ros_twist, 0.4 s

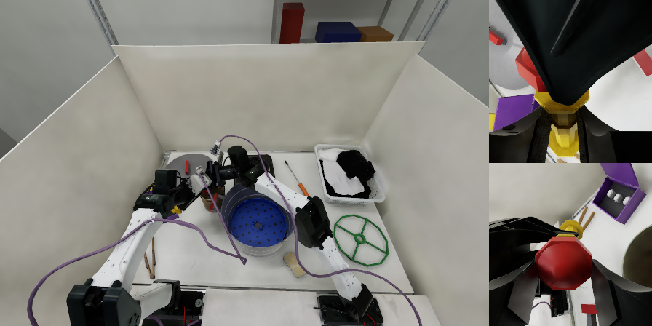R 358 233 227, -7 97 -22, 56 -14 -82, 56. L 331 277 195, 64 -28 -71, -67 -65 -35, 24. Camera -75 35 873, 65 4 -76, 3 -100 -2

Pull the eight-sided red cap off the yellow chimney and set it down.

right_twist: {linear: {x: 0.015, y: -0.036, z: 0.030}, angular: {x: 0.01, y: -0.01, z: 0.00}}
right_gripper: {position: 0.015}
left_twist: {linear: {x: 0.001, y: -0.001, z: 0.003}, angular: {x: 0.00, y: 0.00, z: 0.00}}
left_gripper: {position: 0.000}
